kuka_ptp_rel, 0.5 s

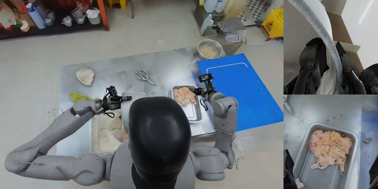R joints -78 -51 112 -126 -37 -4 78, 455 -344 250, 79 22 -57, 27 -96 0, 121. L joints -6 -5 9 -128 -100 -4 -40, 321 87 390, 17 -98 8, 29 13 95, 8. Camera 11 32 1120, 42 -1 -91, -4 -100 -1

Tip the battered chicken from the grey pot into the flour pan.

L: PTP_REL {A1 -13.06, A2 -8.58, A3 -8.78, A4 7.13, A5 7.21, A6 34.09, A7 4.18}
L: GRIP(0.0)
